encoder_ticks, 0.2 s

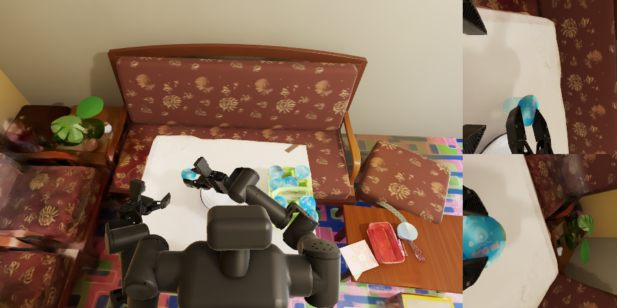R joints -39 -7 54 -95 -33 53 0, 484 217 92, 41 71 -57, 86 -51 0, 54. L joints 21 12 28 -153 -6 73 -49, 375 328 150, 78 -23 -58, -26 -96 3, 108. Camera -140 2 1232, 55 2 -84, 4 -100 0
1606,1970,2659,969,1670,2646,2053,54,2285,2183,2365,305,1984,2880,1496,108

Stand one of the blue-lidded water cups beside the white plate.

1606,1969,2667,983,1678,2632,2056,42,2285,2183,2365,305,1984,2880,1496,108
